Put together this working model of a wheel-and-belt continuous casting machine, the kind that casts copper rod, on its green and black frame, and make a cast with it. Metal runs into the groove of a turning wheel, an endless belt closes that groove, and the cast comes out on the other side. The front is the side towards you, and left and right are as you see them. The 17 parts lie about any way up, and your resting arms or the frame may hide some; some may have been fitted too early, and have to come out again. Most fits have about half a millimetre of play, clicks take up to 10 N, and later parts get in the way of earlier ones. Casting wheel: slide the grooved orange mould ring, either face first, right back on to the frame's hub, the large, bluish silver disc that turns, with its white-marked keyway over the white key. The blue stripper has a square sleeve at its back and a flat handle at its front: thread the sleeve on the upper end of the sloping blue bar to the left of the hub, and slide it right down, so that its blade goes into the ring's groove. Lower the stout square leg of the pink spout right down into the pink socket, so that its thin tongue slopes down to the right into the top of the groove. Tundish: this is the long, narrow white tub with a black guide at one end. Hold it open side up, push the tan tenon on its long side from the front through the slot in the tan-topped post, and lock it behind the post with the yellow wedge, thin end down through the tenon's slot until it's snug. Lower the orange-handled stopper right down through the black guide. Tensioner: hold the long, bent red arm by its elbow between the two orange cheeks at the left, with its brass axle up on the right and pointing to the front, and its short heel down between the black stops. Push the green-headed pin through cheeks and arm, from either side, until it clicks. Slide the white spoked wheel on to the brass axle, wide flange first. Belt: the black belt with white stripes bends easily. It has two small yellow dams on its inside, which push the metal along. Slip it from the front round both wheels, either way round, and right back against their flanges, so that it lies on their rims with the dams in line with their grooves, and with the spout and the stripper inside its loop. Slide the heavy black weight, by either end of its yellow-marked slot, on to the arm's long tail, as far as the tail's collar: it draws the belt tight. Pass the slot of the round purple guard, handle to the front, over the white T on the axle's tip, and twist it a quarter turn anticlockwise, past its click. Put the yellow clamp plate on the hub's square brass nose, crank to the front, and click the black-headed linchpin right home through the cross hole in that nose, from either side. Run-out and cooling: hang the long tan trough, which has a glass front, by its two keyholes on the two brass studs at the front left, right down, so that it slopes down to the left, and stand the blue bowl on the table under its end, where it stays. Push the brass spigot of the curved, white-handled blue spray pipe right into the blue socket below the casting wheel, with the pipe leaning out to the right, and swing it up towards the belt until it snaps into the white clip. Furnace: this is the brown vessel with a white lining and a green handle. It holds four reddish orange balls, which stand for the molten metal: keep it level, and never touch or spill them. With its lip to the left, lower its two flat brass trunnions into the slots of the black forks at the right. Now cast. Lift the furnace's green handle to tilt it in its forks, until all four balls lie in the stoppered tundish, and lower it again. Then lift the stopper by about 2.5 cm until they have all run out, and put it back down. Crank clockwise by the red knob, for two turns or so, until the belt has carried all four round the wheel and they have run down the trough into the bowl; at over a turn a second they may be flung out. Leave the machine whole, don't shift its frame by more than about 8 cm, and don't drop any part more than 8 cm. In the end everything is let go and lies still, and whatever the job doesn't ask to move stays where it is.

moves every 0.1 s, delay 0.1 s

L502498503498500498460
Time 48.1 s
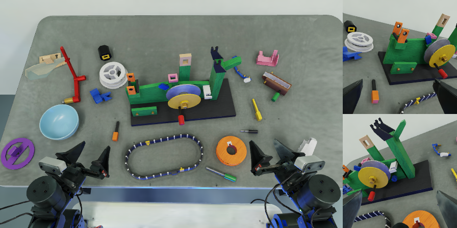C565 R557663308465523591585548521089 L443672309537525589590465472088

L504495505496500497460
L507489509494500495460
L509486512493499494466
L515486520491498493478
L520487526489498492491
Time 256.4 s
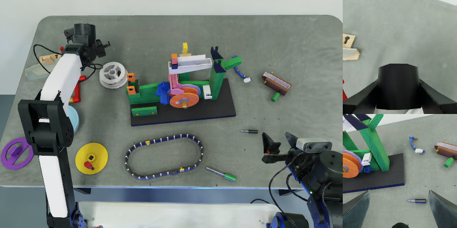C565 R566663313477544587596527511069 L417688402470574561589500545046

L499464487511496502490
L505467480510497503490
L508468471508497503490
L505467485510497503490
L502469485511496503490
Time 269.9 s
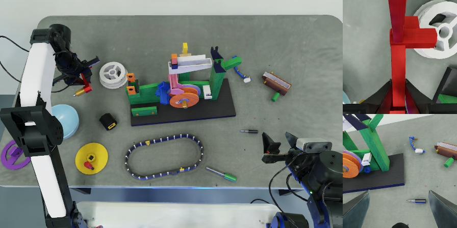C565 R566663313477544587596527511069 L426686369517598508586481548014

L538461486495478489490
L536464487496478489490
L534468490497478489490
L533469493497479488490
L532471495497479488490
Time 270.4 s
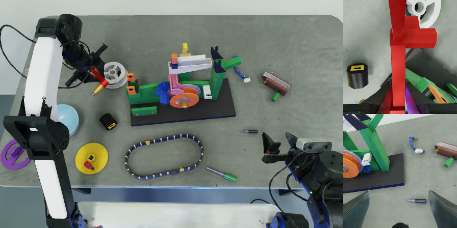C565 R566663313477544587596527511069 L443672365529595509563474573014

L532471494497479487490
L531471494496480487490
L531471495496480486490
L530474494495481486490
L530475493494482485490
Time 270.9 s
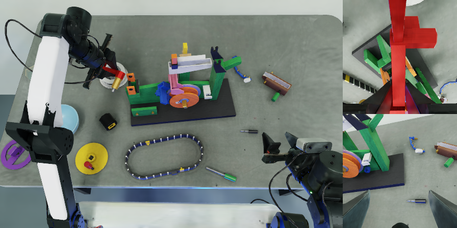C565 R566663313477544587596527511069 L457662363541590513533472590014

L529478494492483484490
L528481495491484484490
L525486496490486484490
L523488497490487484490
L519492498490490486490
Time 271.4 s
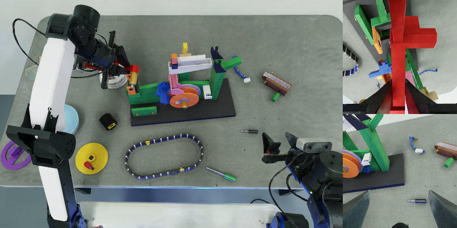C565 R566663313477544587596527511069 L468657361556582512506482598014

L517494499491492487490
L515495499492494488490
L513497500492494489490
L512495500493495490490
L511496500494496491490
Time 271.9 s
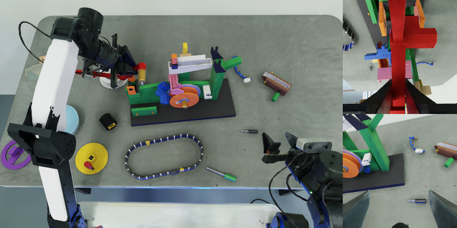C565 R566663313477544587596527511069 L473657361565576508493495600014

L508498499496498493490
L506501499497499494490
L505501499498499495490
L505498499499500495490
L504493498501500496490
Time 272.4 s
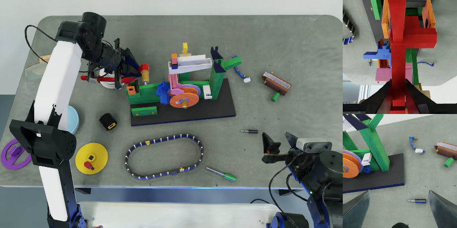C565 R566663313477544587596527511069 L475661361567574506490501600014

L504491498501500496490
L503491498501500496490
L503491498500500497490
L503491498500500497490
L503491497500500497490
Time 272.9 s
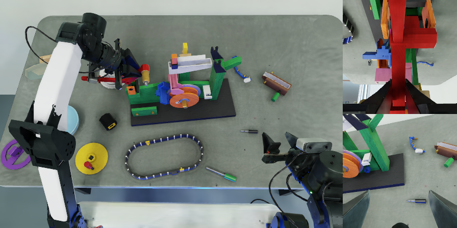C565 R566663313477544587596527511069 L475660361568573507490500599014

L503493498500500497490
L503493498500500497490
L502494498
L501495499500500499490
L503493498
L506491497500500498490
L506493497499500497490
L504493498499500497490
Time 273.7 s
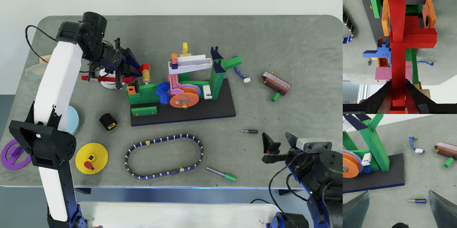C565 R566663313477544587596527511069 L476660361567574507490500599014

L503493498500500497490
L503494498500500497490
L503494498
L503493498500500497490
L503492498500500497490
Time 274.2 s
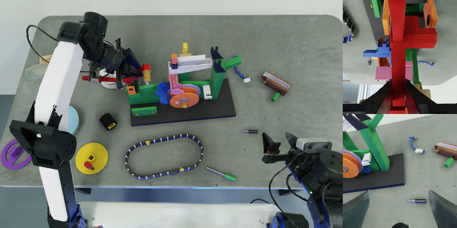C565 R566663313477544587596527511069 L476660361567574506490501599014

L503492498500501497490
L502493498500501497490
L502494498
L503494498500500497490
L503494498500500497490
L503494498500500497490
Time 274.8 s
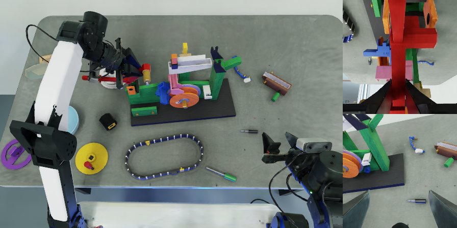C565 R566663313477544587596527511069 L476660361567574506490501599014

L503493498500500497490
L503493498500500497490
L503495498500500497490
L503498498500500497490
L503498499500501497490
L503497499501501497490
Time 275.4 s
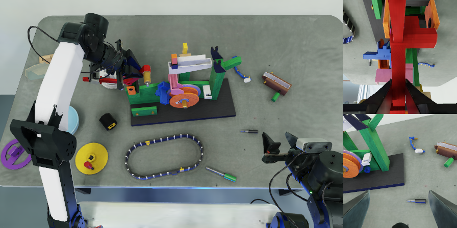C565 R566663313477544587596527511069 L476661361567574506490502599014

L503495498501500497490
L503494498501500497490
L502493499
L502493499
L502493499
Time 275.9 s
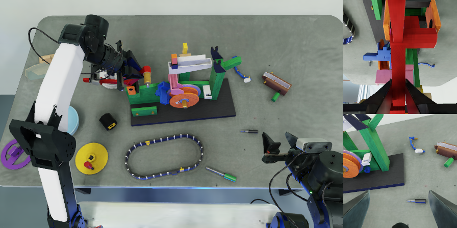C565 R566663313477544587596527511069 L476662360567574506490501599014

L502493499
L502493499
L502493499
L502494499
L502496499
L501497499
L501498500
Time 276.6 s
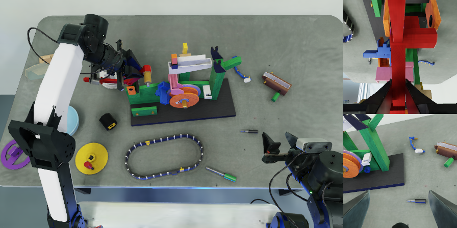C565 R566663313477544587596527511069 L476661361568573507490501599014

L501500500
L501503499
L501505499
L501505500
L501503500
L501504500
L501505500
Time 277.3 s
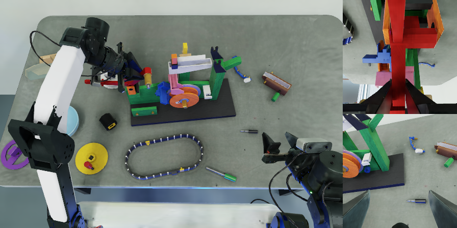C565 R566663313477544587596527511069 L476664360568573506490501599014

L501504500
L501504500
L501504500
L500504500
hold
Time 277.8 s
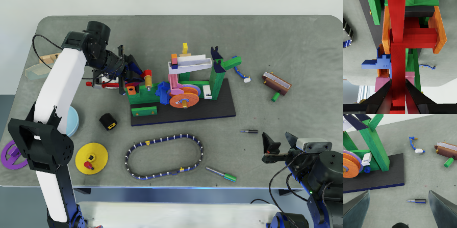C565 R566663313477544587596527511069 L476667360569573506490501599014

hold
L501497500
L501498500
L500498500
L500498500
L501498500
L501498500
L500497500
L500496500500501498490
L500496500
L501497499
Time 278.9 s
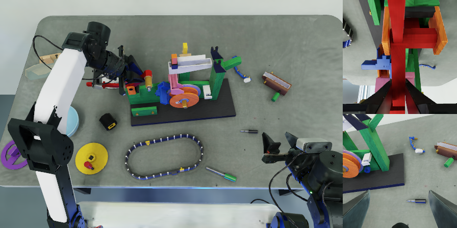C565 R566663313477544587596527511069 L477666360570572506490501600014

hold
hold
L500501500
L499502501499500500490
L499502500
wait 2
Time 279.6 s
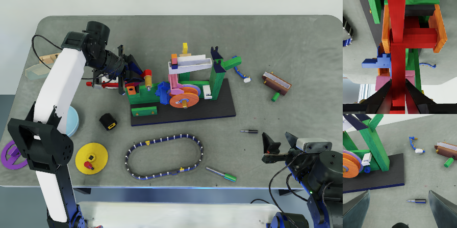C565 R566663313477544587596527511069 L476666360570571506490501600014

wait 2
R499502500499502502466 L500502500
R498503499497503504466 L500502500
R498504498495505506478 L500502500
R498506497494506507500
R499506497493506507500
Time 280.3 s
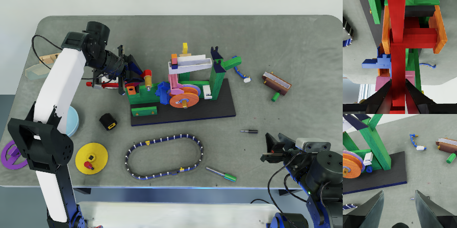C565 R565664312477546586594534507035 L476666360570572506490501600014

R499506497493506507500
R498506497492507507500
R498508497492507507500
R499508496492508508500
R498509495491508509500
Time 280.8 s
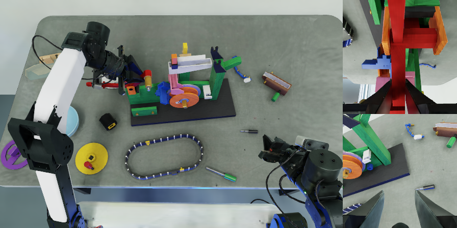C565 R563666311479553582590544495035 L476667360570572506490501600014

R497508495490509510500
R497509495489510510500
R497510495488511511500
R497511494488512512500
R496512493487512513500
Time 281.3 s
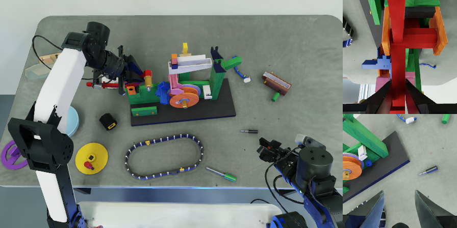C565 R560670309480562576579556476035 L476667360570572506490501600014

R496512493486512514500
R496512493486513514500
R494512492486512514500
R494512492486512514500
R494512492486512514500
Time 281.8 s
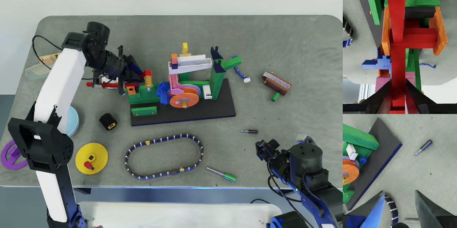C565 R558674306478571567559564451035 L476667360570572506490501600014

R493512492486512515500
R493512492486512515500
R494512492485512514500
R494512491485513514500
R494511491485513514500
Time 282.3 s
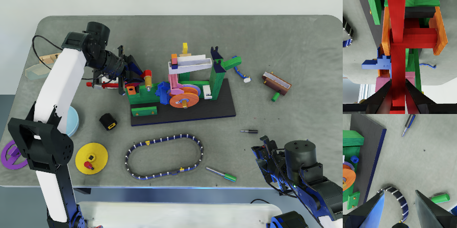C565 R555679303472578556534563430035 L476667360570572506490501600014

R494511491485512514500
R494513491485512514500
R493513490485512513500
R493513490485512513500
R494513491485512514500
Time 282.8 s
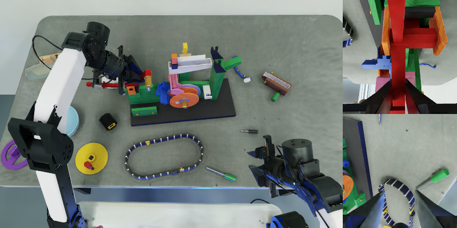C565 R552683300463581546507551414035 L476667360570572506490501600014

R494513491485512514500
R493511491485512514500
R493511491485512514500
R493511492485512514500
R493512492485512514500
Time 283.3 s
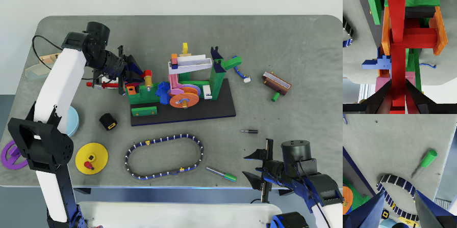C565 R549687297453580536481531407035 L476667360570572506490501600014

R492512492486512514500
R493512492487511513500
R494512493487510512500
R495511494489509511500
R495510494490508509500
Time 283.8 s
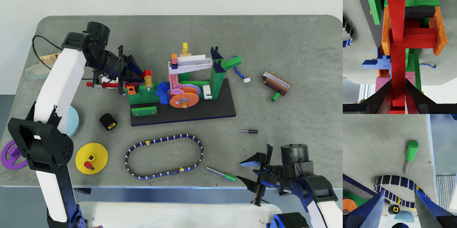C565 R546693295443576531462509408035 L476667360570572506490501600014

R497506495493505506500
R498506497496503503500
R499508498498501501500
R500510498
R500510498
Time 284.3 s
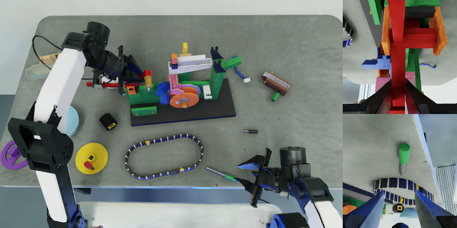C565 R545696294440574530458503409035 L476667360570572506490501600014

R500508498
R500505498
R500503498
R500503497
R500503497
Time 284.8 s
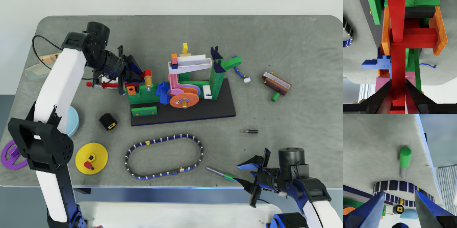C565 R545697294440574530458503409035 L476667360570572506490501600014

R500503497
R500503497
R500503497
R500502497
R500502498
R500501498
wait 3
R499505498498500498500
R499509498497500496500
R499515499496500492500
R498517500496500490500
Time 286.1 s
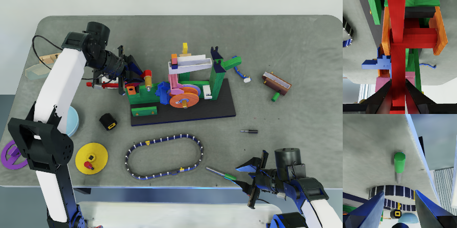C565 R544700293443578525460500408035 L476667360570572506490501600014

R500518501498501493500
R503515502499502497500
R503512502
R502509502
R501507502
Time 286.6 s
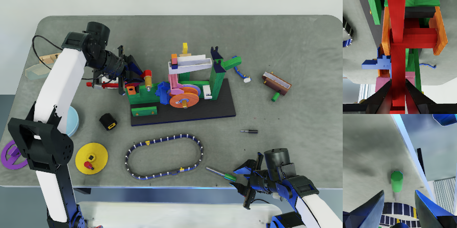C565 R544707292448582523459499409035 L476667360570572506490501600014

R501507502
R501507502
R502507501
R502505502
R501503501501500499465
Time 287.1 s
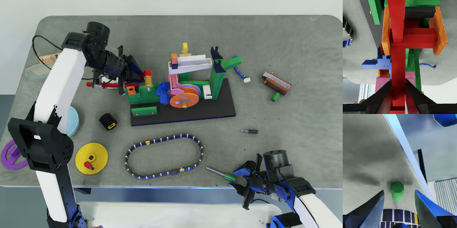C565 R545710292448582523458500409035 L476667360570572506490501600014

R500501501501500499465
R500501501501500499479
R501500501501500500486
R501500501501500500486
R501500501501500499486
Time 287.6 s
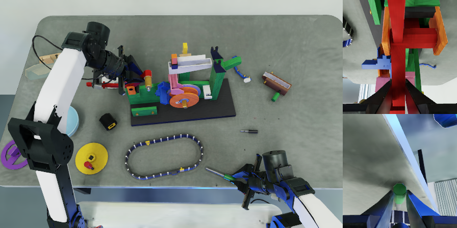C565 R545710292448582524459500409015 L476667360570572506490501600014

hold
hold
hold
hold
R501492501
R501483501
